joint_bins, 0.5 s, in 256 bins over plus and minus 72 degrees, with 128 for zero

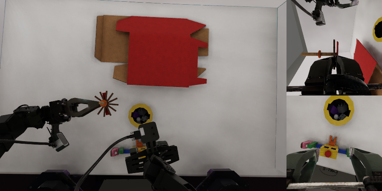R joints 59 -7 40 -7 45 52, 174 -25 162, 16 16 -97, 19 -97 -13, 60. L joints 10 15 46 90 -89 60, 315 127 234, 17 -99 -1, 0 1 -100, 3. Camera 298 -4 854, 7 -1 -100, -1 -100 1

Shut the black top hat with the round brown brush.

124 106 150 102 99 130 229 128 128 128 128 128 128 0
